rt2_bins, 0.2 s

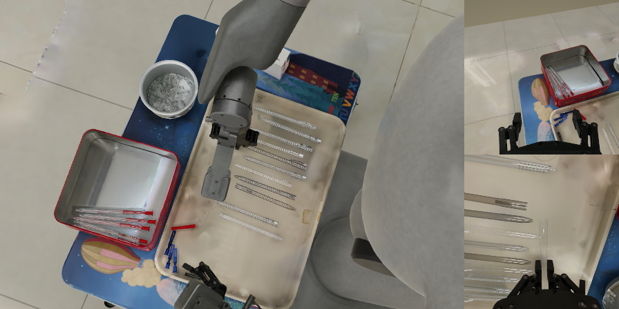R 291 -89 31, -1 1 -100, 99 16 0, 7. L 266 212 233, 82 -14 -55, -18 -98 -2, 70. Camera 182 208 1107, 9 -25 -96, -94 -35 0

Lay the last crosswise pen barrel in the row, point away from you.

0 112 145 129 128 128 148 255 128 128 128 128 128 128 0
